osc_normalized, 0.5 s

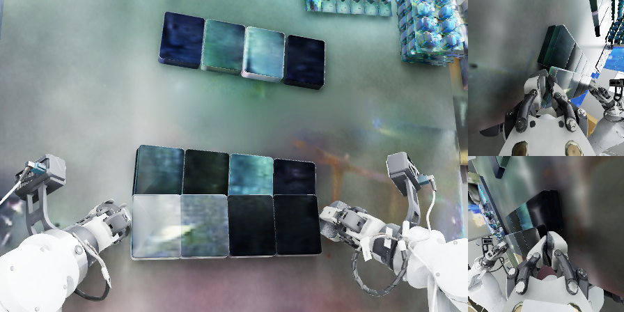R 292 -129 71, 51 46 -73, -31 -69 -65, 0. L 298 185 67, 48 -49 -73, 28 -70 65, 0. Camera 151 201 860, 28 -22 -93, -6 -97 21

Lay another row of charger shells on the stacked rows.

[0.341, -0.064, -0.050, 0.000, -0.003, -0.109, 1.00, 0.481, -0.073, -0.050, -0.005, 0.007, -0.122, 1.00]
